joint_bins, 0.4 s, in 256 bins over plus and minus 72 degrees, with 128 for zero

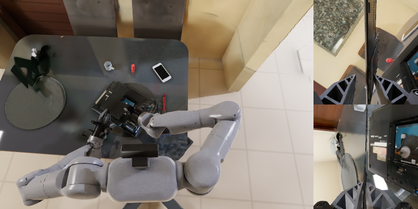R joints -16 -53 -18 -125 162 -40 -14, 358 111 187, 54 67 -51, -28 -44 -86, 2. L joints 103 -27 -41 -100 17 -10 56, 375 225 124, 94 -32 12, -8 -56 -83, 22. Camera -38 -47 1188, 39 -1 -92, -3 -100 0

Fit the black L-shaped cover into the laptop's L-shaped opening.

128 128 128 128 128 128 128 0 134 132 129 127 130 127 135 73
